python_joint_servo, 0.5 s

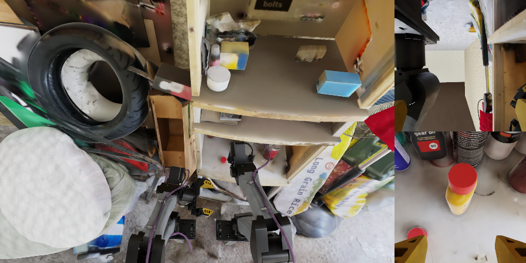R joints 9 65 38 -24 19 21, 305 -160 621, 63 -24 -74, -34 -94 1, 55. L joints -7 52 18 -43 66 -105, 107 -17 607, -2 -92 -40, 100 -3 1, 92. Camera -120 21 1482, 54 3 -84, 3 -100 -1
right.servo_j([0.150, 1.142, 0.663, -0.411, 0.335, 0.369])
right.gripper.move(0.055)
left.servo_j([-0.126, 0.907, 0.319, -0.744, 1.154, -1.826])
left.gripper.move(0.092)

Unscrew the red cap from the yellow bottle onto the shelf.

right.servo_j([0.034, 1.379, 0.774, -0.225, 0.248, 0.265])
right.gripper.move(0.056)
left.gripper.move(0.093)
